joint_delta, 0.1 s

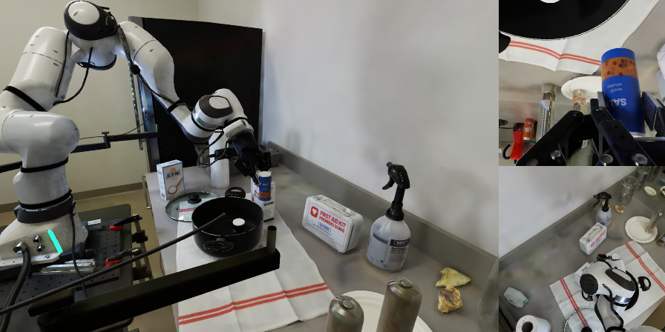R joints 59 37 -65 -124 -22 151 98, 600 -148 227, 15 -67 -73, 98 21 1, 38. Camera 258 -797 564, 38 85 -36, 91 -41 0

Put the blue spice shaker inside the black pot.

R556471497463524454541463
